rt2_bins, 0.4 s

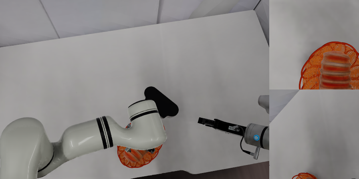R 292 -221 123, 46 57 -68, -18 -69 -70, 35. L 271 -11 97, 2 1 -100, -75 -66 -3, 60. Camera 156 24 916, 33 -5 -94, -15 -99 0

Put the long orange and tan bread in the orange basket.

0 128 128 128 128 128 128 105 130 191 152 128 128 128 0
